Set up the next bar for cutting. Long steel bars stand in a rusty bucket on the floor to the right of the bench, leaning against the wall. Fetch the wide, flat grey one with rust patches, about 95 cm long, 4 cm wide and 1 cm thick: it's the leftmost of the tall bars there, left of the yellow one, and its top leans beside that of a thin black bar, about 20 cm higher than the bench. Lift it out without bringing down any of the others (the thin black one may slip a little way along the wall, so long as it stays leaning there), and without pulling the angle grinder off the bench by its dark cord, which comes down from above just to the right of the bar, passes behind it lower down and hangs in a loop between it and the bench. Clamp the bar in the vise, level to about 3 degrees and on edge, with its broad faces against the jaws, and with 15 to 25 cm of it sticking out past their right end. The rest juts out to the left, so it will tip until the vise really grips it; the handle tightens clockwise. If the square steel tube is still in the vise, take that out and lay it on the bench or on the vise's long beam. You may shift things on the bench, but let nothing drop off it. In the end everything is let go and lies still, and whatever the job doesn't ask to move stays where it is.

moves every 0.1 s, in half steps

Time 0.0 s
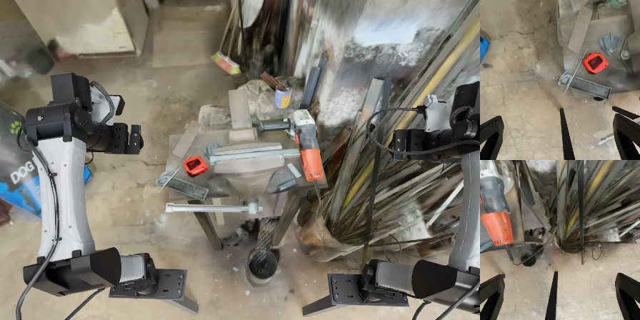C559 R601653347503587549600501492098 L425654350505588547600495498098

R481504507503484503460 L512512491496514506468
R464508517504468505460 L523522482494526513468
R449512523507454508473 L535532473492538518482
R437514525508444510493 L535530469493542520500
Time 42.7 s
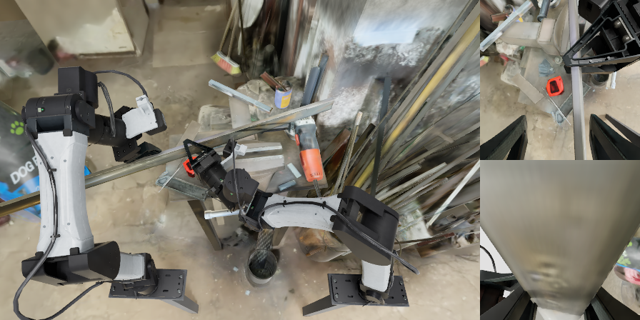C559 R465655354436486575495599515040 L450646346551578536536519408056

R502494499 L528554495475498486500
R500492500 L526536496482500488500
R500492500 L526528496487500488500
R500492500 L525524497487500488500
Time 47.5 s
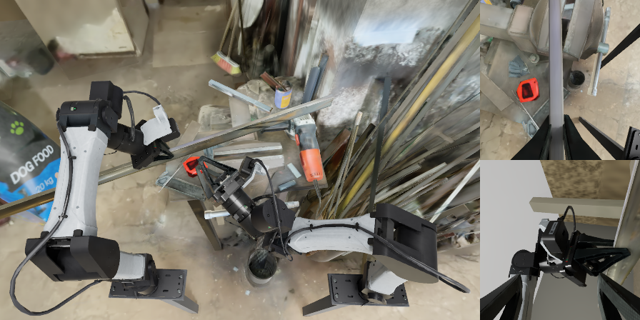C559 R478639331434464566474593524067 L455660346556580521537498407010

R539692534485544426500 L509494490
R523696542482538428500 L514492486494502491490
R516678550482534434500 L514492486494502491490
R515674554483532436500 L514492486497502493490
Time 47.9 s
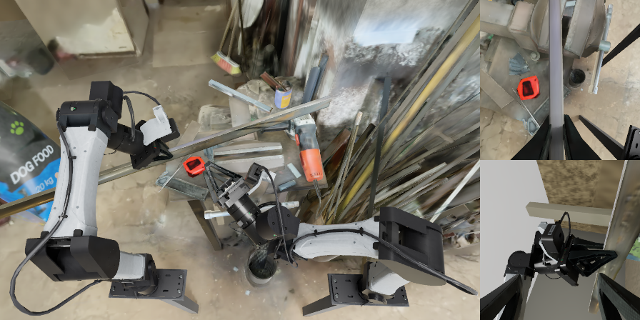C559 R481642329436467569479594526067 L455660345555581521538498408010

R514672551481530437500 L513492488497502493490
R512672551481530437500 L510492494500502494490
R507660545481526441500 L509492494500502494490
R516654530487530436500 L507494497
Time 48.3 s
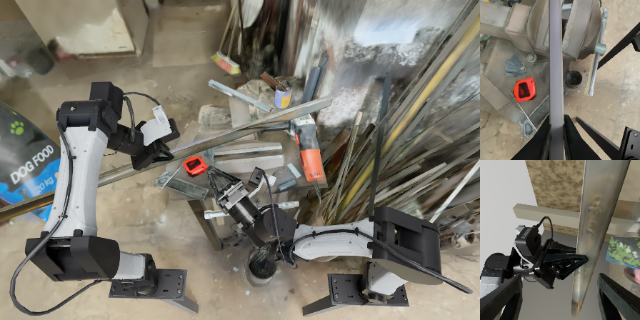C559 R482653332437477574493597524067 L456660344557580519538495408010

R530640510493532434500 L504494499
R539620491497532434500 L502496499
R540602477500530435500
R543592472503530436500
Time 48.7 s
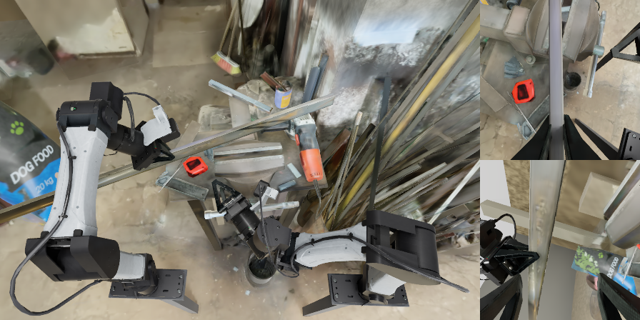C559 R486667330443492582520595523067 L456660344558579519537495407010

R550584475505532438500
R558580477507534437500
R559578476508534439500
R560582478509532436500
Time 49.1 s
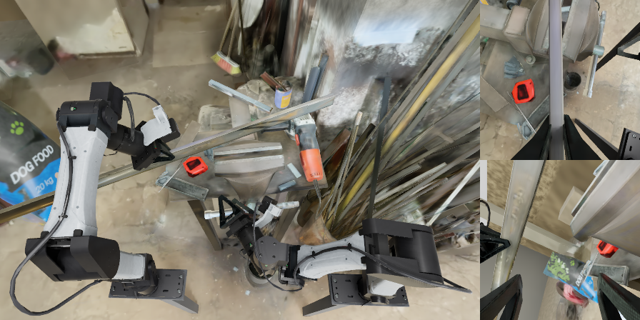C559 R491676324452500587543587524066 L456660344558579519537495407010

R561588480509532436500
R563600485507530432500
R563610485509528430500
R563614490508526428500 L506512509503512501490
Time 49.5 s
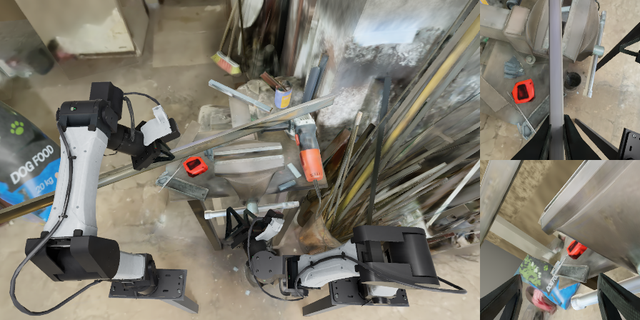C559 R497687321461506592563574521066 L456660344558579519537495407010

R561612491509524430500 L511528517503522501490
R548582496507518443500 L511528517503520501490
R546574503506516446500 L512540525500526500490
R542566509508514449500 L513544527500526500490
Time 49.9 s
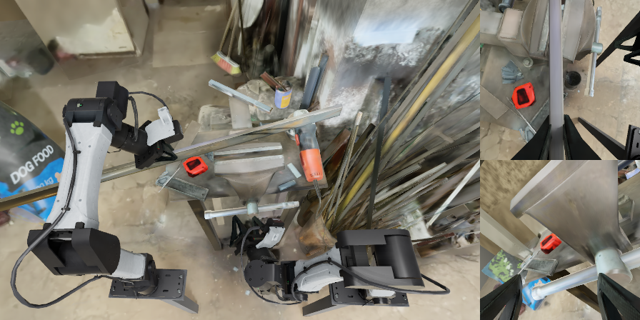C559 R501697320468511594578560519066 L458662345559579514529496404010

R542570509507512448500 L513546527499526498490
R537558507506510455500 L511536522499522498490
R534548510505510459500 L508528514499516498490
R533540513507510463500 L507524508497514497490
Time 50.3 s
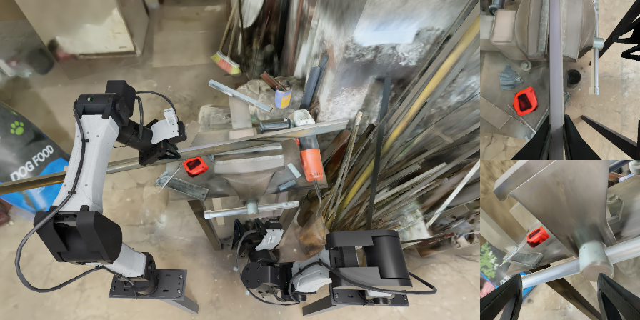C559 R503703320470514595585549519066 L459666348560580510520497402010

R532544515507510463500 L509522505497512497490
R532540515506510465500 L509522505497510497490
R531534513504510468500 L507522506495510498490
R529532512505510470500 L507522506495510498490
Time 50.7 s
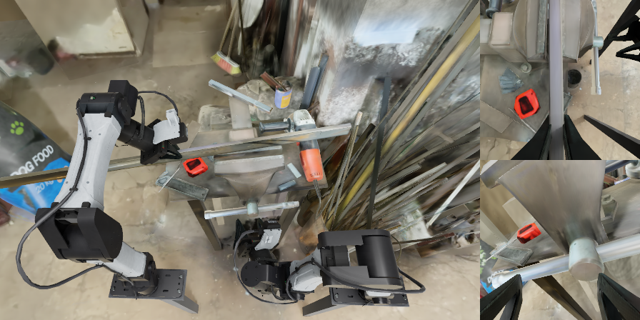C559 R503707322472515595589542519066 L460667349560579508516498401010

R529534512505508470500 L507524506493510499490
R529534512505508470500 L506522504495508498490
R528526510505508474500 L505516502495506498490
R525520507503508480500 L503514501495504498490
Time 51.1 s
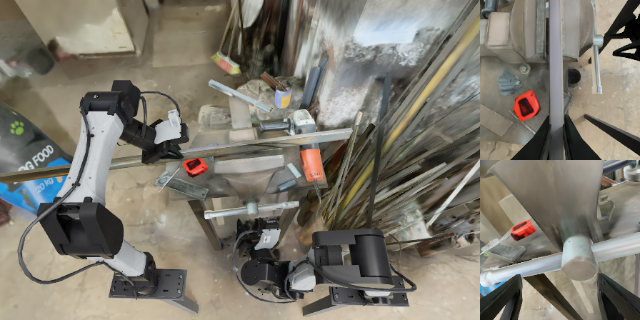C559 R504709323474515595591537519066 L460669350560580507513498401010

R524518506503508480500 L504514500495504498490
R524520506503508481500 L504514500495504498490
R524520506503508481500 L504514500494504496490
R524518506501508482500 L502512499495502498490
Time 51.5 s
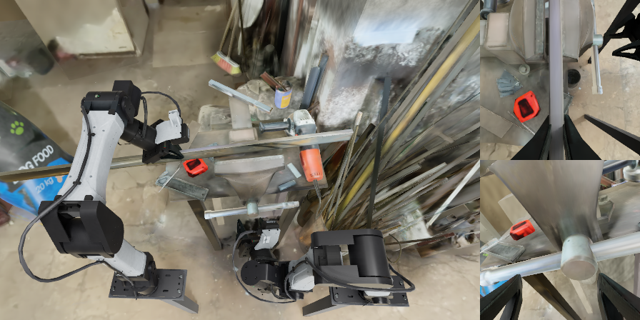C559 R504710323474515595591536519066 L460669350561579505512498401010

R523516504501508482500 L501510497
R519512503500506485500 L500506496
R513510501500504489500 L500504496
R507504501500502494500 L500504496
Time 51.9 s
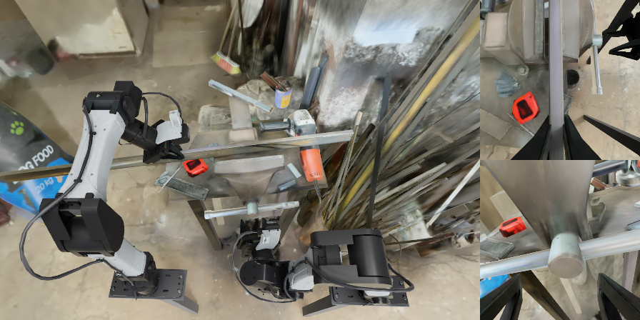C559 R507712323478516596594529517066 L460670350561579505512497401010

L499502496
hold
R497496499
R497494499
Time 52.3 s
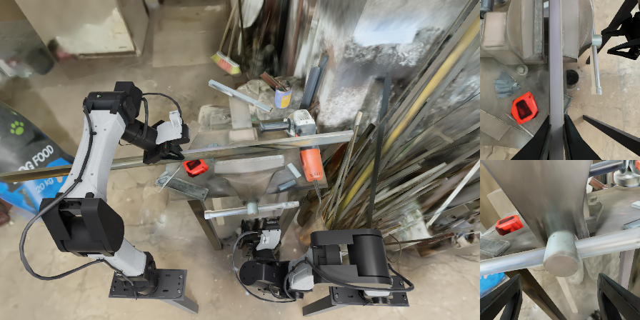C559 R507712323478517596595527517066 L461670350561579504512496401010

R496494500
R496494500
R496494500
R497494499
R497494499
R497496499
hold
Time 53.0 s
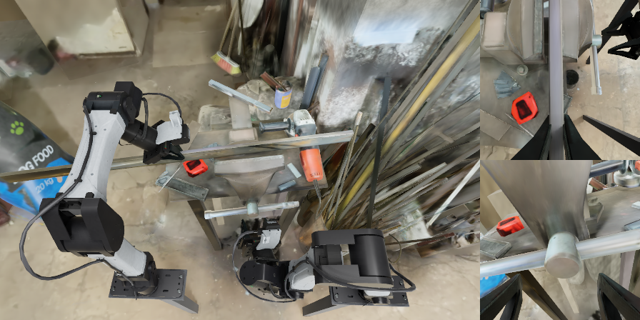C559 R507712323478517596595528517066 L461670350561579504512496401010

hold
hold
R497500499510492461500 L507504506499500503490
R498500501518486422500 L513506510499500507490
R500502500526480386500 L517510517497500510490
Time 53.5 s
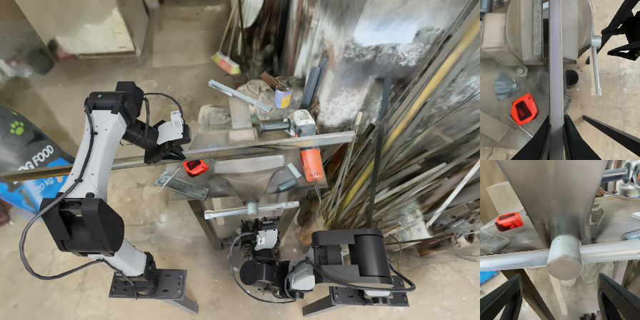C559 R506711323478516596597510521066 L462670350561579503511496401010

R500504500530476365500 L517512521498498512490
R500504500533474356500 L510514524501496513490
R500504500533474351500 L502512527503494512490
R500504500533474351500 L497512525504494511490
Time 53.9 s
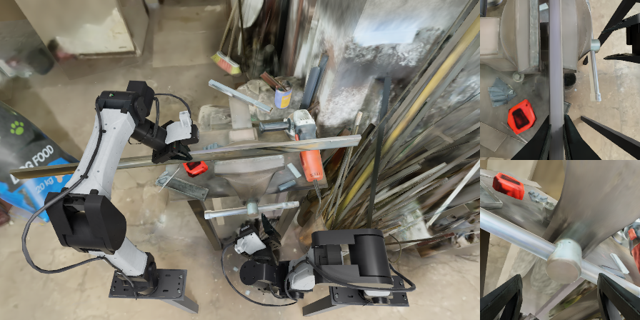C559 R505712323477517596580447529066 L466672351561579501509494401010

R500504500534474348500 L496516523503494512490
R500504500534474348500 L495518519503494512490
R500504500534474348500 L493520516501496513490
R519504520524482387500 L490524513500496511490
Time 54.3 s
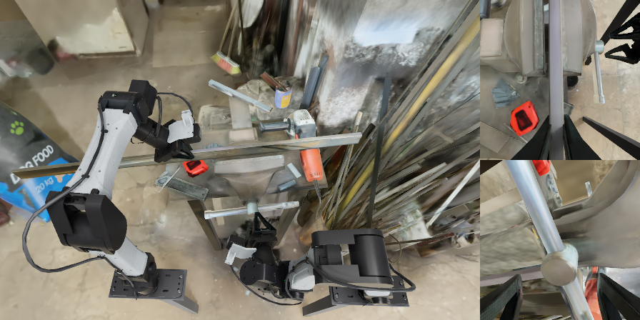C559 R505714323477518596523406523066 L467672352561579502510495401010

R533504539514492428500 L487524512500496511490
R532506537506498461500 L487522512500496511490
R527502535501496480500 L487520512500496511490
R516500528499494492500 L488518513502496510490
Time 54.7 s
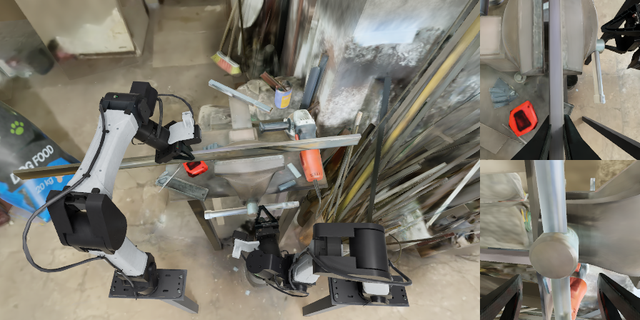C559 R512715329483518597501402519066 L467674352561579502510495401010

R517500527497494497500 L487520512500496511490
R515500526 L489518511500496511490
R507500519496494500500 L489518511501496513490
R504500516498494501500 L489518511501496513490
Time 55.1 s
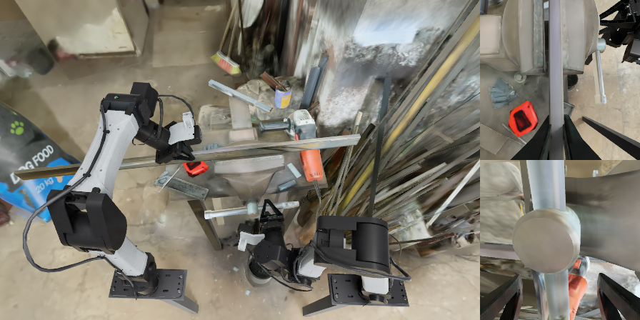C559 R516715333485519597500402519066 L467675352561579502510495401010

R501502513498494501500 L488520509501496513490
R499504507497494499500 L487520510501496513490
R496506501497494499500 L487522510501496513490
R495506498497492499460 L488522509501496513490
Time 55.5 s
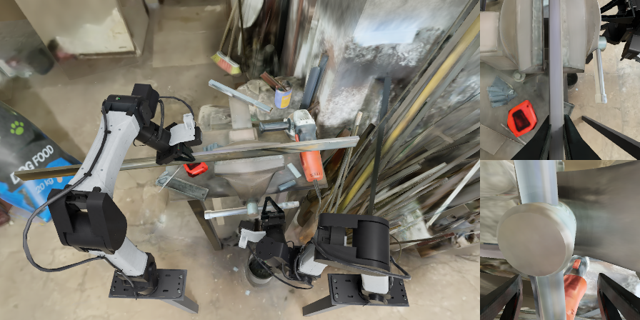C559 R517714335485519597501402519057 L467676352560580502510494401010

R495506498497494499460 L488522509501496513490
R495506498497494499460 L488524509501496513490
R496502500498496501472 L488526507501496514490
R496496501500498504480 L486526508501496514490
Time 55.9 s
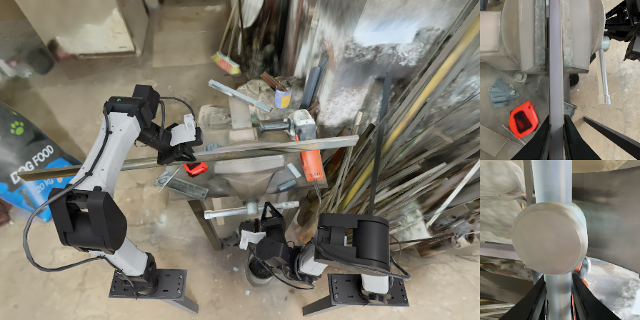C559 R517716334483521596497402521021 L467678353560580503511495401010

R496496500500498504480 L485520506501496514490
R496496500500498504480 L486512503501498513490
R496496501 L488510503501498513490
R496496500 L488510503501498513490
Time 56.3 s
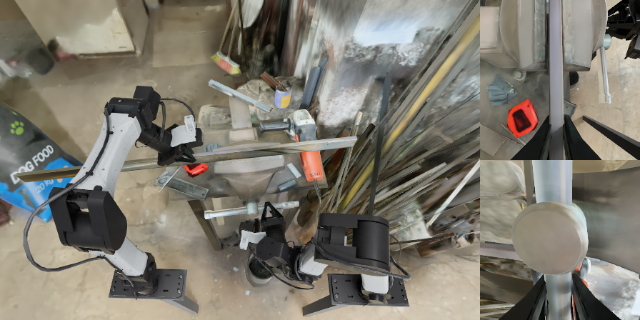C559 R517716334483521596497402520021 L467679353560580503511495401010

R496496500 L488508503501498513490
R496496500 L488508503500498511490
R496496500 L490506502501498508490
R496496501 L494502502
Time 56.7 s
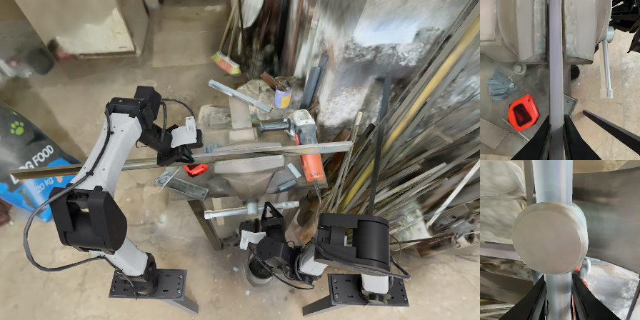C559 R517716334483521596497402520021 L465680353556583503512495401010

R496496501
R498496501
R498496501
R498496501
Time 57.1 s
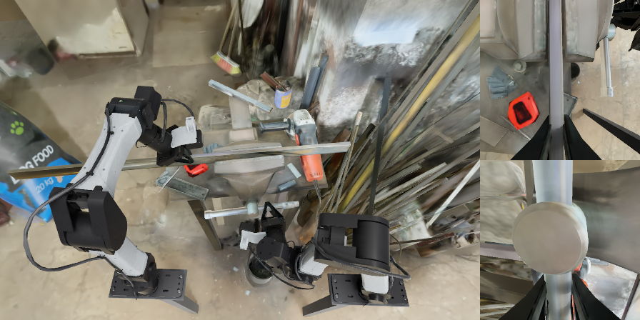C559 R517716334483521596497402521021 L465680353555584503513495401010

R498496501
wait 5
R498496501492510551490
R498496501485518597490
R489522500484522610490
R480544499485522607490
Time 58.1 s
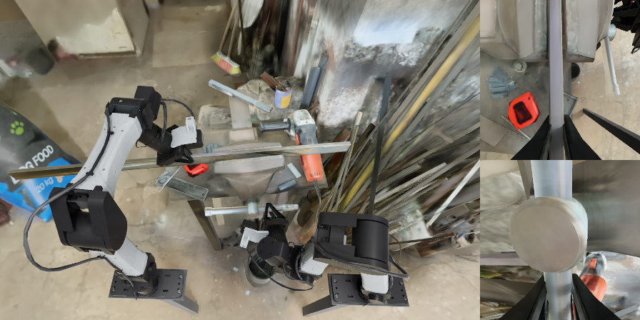C559 R516718335481523595521406527021 L465680353555584503513496401010

R474538500490524603490
R477532503491524590490
R483528500490524577490
R485528500490524571490
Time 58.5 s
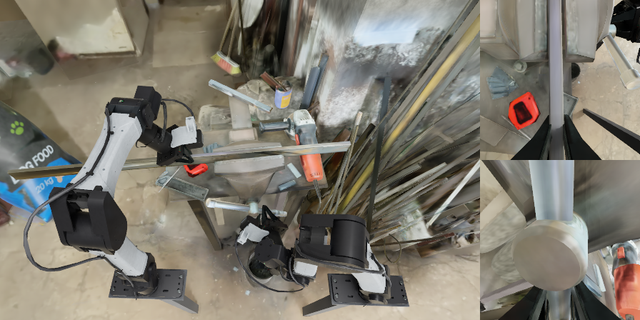C559 R513721334478521595558424530021 L465680353555584503513496401010

R483528500490524571490
R481526501489524569490
R478524500489524569490
R474522500491522568490
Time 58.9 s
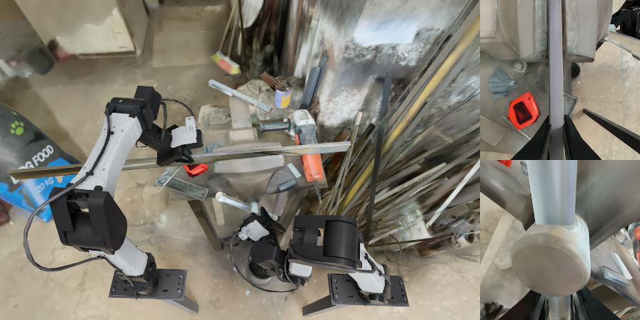C559 R511722334479520596579445529021 L465680353555584503513496401010

R472520500491522568490
R470518501490522571490
R467516498490520571490
R464514497490520571490
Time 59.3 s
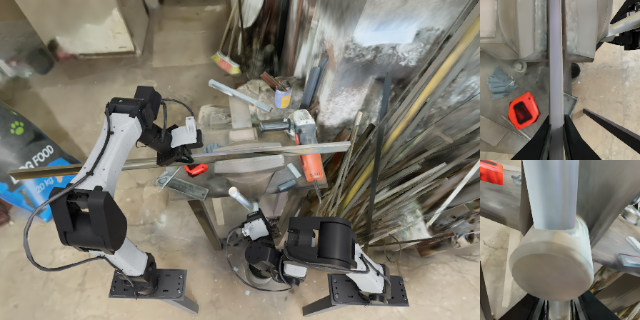C559 R508723335481519596592471524021 L465680353555584503513496401010

R464512497490520571490
R463508500490520571490
R461504499490518571490
R461502499490518573490
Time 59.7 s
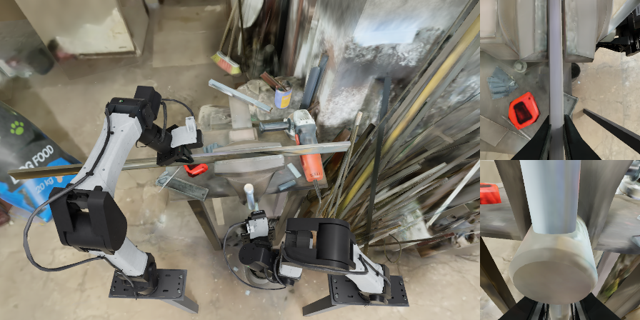C559 R506723335482519596598498518022 L465680353555584503513496401010

R458498497490518573490
R459494499491518575490
R458490497489516575490
R456486498489512575490
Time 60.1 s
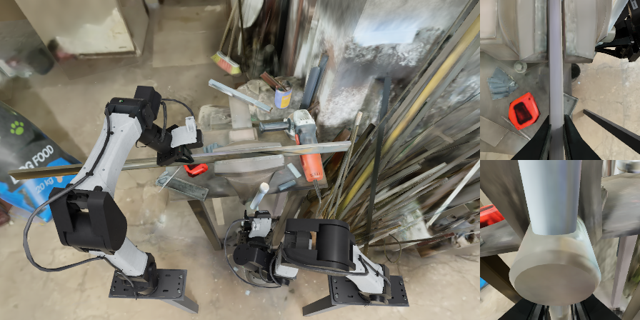C559 R504723335483520597596526511022 L465680353555583503513496401010

R458482497489512575490
R458478497490510577490
R458472497488510578490
R460468497488508578490
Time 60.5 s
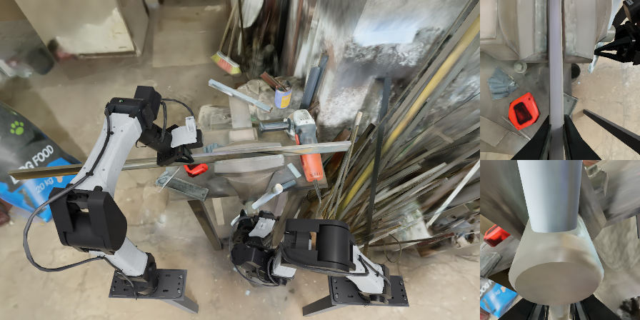C559 R502722334481520596585553505022 L465680353555583503513496401010

R462464498488508578490
R464460497488508578490
R466456496486508579490
R469452497486508579490
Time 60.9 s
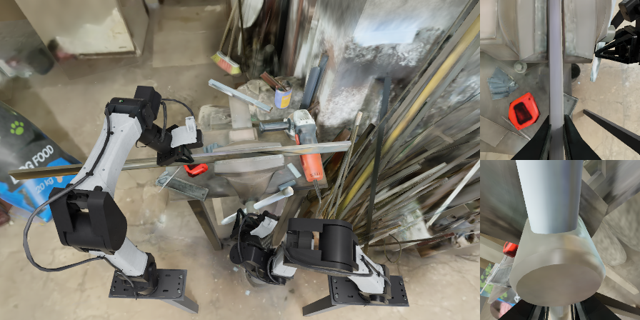C559 R500721334478521595567575499021 L465680353555583503513496401010

R473450496486510579490
R475448497486510577490
R480444497488508578490
R484442498490508577490
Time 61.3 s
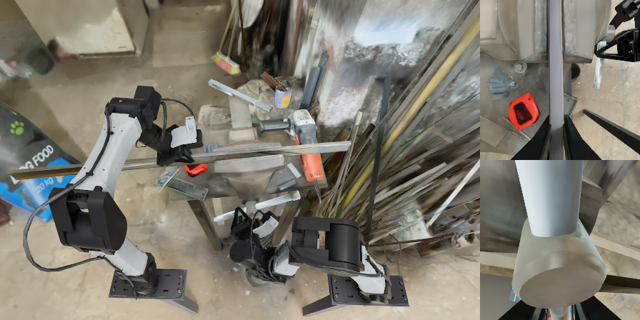C559 R499718334475522594543590490021 L465680353555583503513496401010

R488440498493508578490
R488438498493510580490
R496436500496512581490
R500436500496514581490
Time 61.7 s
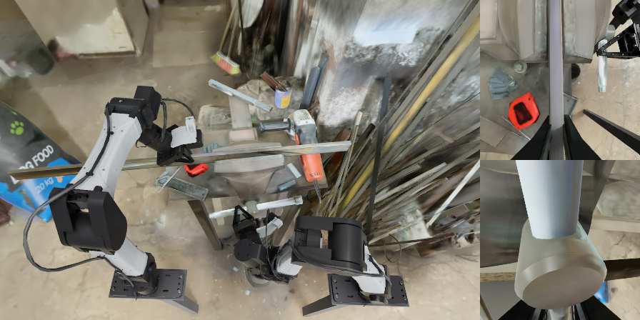C559 R498716334470520593515598484021 L465680353555583503513496401010

R500442500500512565490
R503448501502512547490
R503454501504512533540
R503456501504512526540
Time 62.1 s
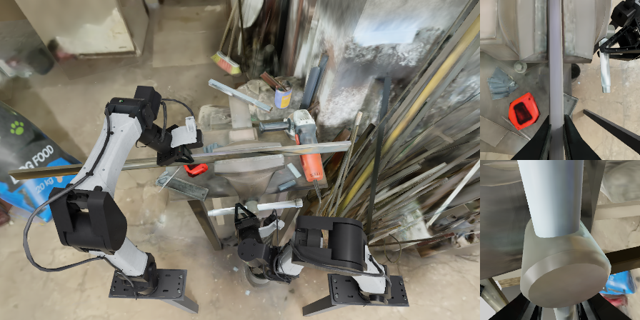C559 R498712335468515594494598482045 L465680353555583503513496401010

R504462500505510517536
R508490499504508499506
R506494500504506494500
R506496500503506492500
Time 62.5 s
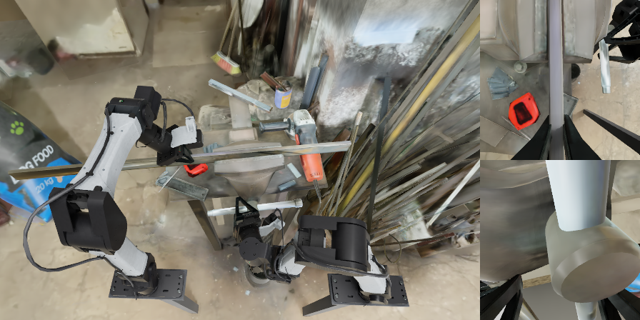C559 R498710335469513594487598482066 L465680353555583503513496401010

R506496500503506492500
R504496500503504492500
R519506484508502482500
R531512470510498472500
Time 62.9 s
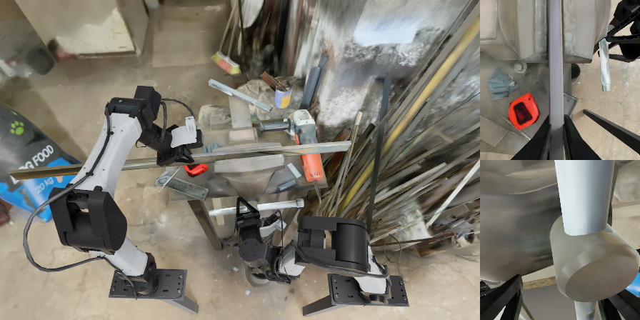C559 R500709334472512595491598485066 L465680353555583503513496401010

R540518460511496468500
R533520470507496474500
R530528477505496470500
R529546482503494464500
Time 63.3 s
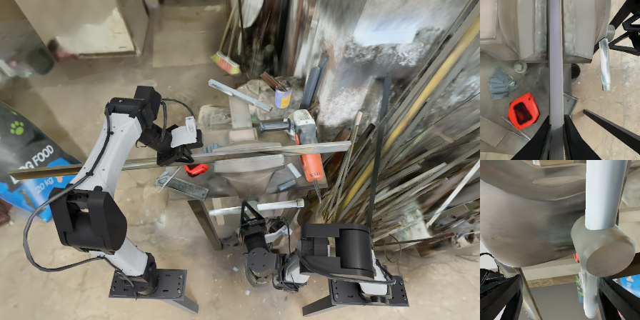C559 R503705329473507596492599491066 L465680353555583503513496401010

R532558478502492456500
R532560483500494457500
R529560486500494457500
R525560486499492460500
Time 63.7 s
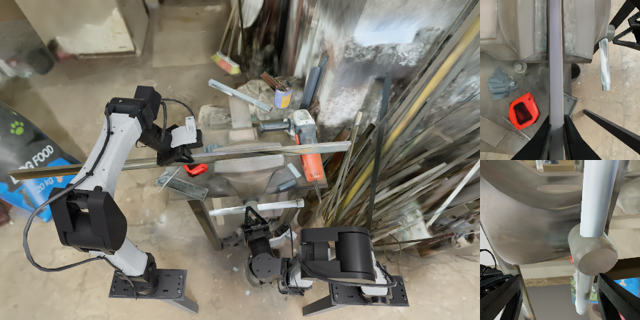C559 R506706327474506596499600493066 L465680353555583503513496401010

R524558484499492460500
R522560485499490460500
R521558487500492461500
R516556491498492464500
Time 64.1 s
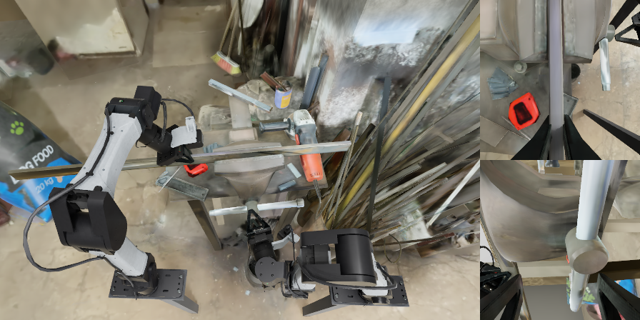C559 R508706325474506596503600495066 L465680353555583503513496401010

R513556495497492467500
R511558496497490467500
R511558496496490467500
R511558496496490467500
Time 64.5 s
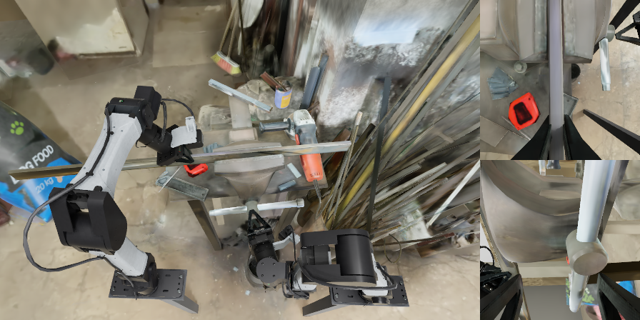C559 R509706325474506596505600495066 L465680353555583503513496401010

R507556497496490469500
R501546497497492475500
R499530498497494482500
R498514501498498490500
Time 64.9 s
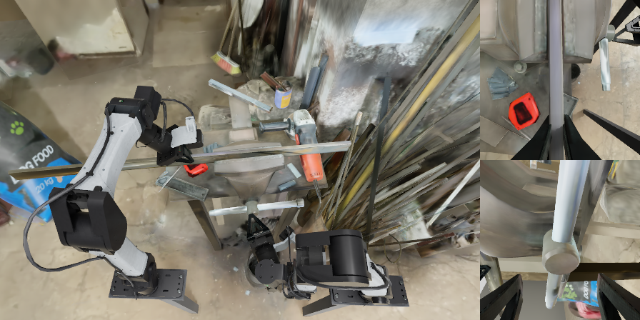C559 R509713324471511595517598494066 L465680353555583503513496401010

R500504500
hold
R500496500
R501494502
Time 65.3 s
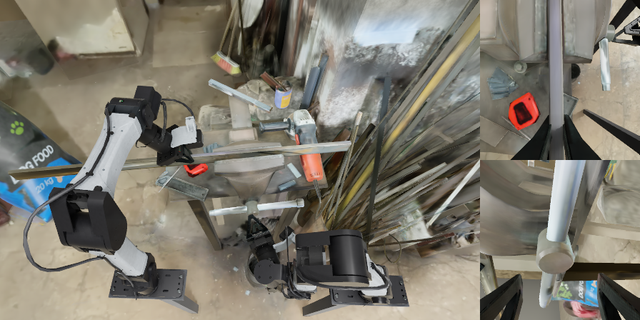C559 R509714324471512595520598494066 L465680353555583503513496401010

R499494503
R498494501
R498494501
R498494501
R498494501
R498494501
R501494502
R501496502
R500496500
R500496500515494457500
R502496499530488413500
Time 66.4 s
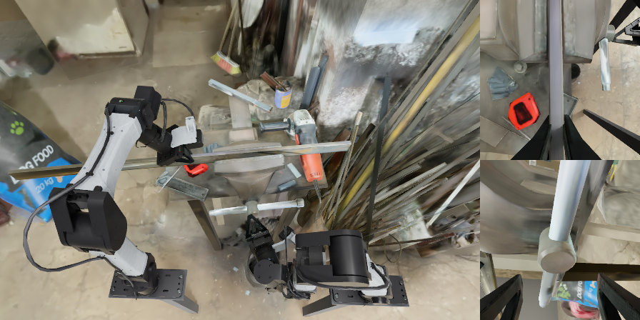C559 R509713324471511595526596496066 L465680353555583503513496401010

R503496501542484373500
R503498501548482351500
R503500501550480340500
R502502499552480335500
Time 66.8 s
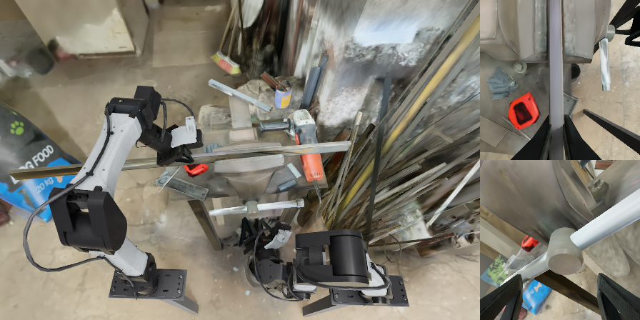C559 R507712324470510595579559518066 L465680353555583503513496401010

R502502499553480332500
R502502499553480332500
R503502501553480330500
R503502501553480330500
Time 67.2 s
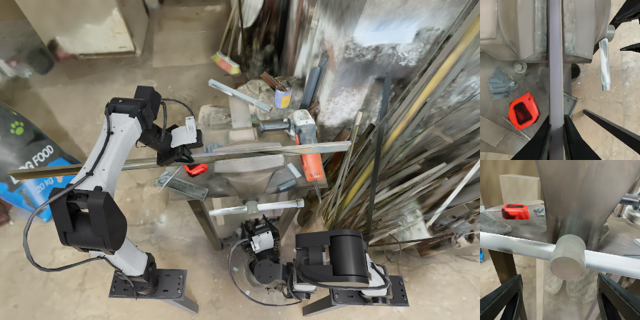C559 R506712323469511594593480533066 L465680353555583503513496401010

R503502501553480330500
R502500499553478332500
R502498499553478332500
R502498499553478332500
